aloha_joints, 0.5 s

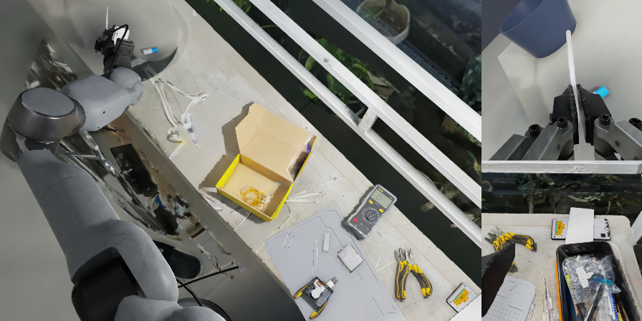R joints -89 40 23 137 56 -30 35, 426 -211 201, 82 12 -56, 14 -99 0, 100. L joints 67 -13 11 -55 -95 -8 -37, 242 977 96, 19 90 -40, 76 -39 -52, 4. Camera 100 84 1146, 21 30 -93, 82 -57 0
[1.171, -0.222, 0.196, -0.955, -1.653, -0.137, -0.638, 0.04, -1.546, 0.696, 0.403, 2.394, 0.983, -0.530, 0.606, 1.00]

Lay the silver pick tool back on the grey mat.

[1.072, -0.172, 0.359, -0.968, -0.844, 0.427, -0.455, 0.00, -1.546, 0.696, 0.403, 2.394, 0.983, -0.530, 0.606, 1.00]
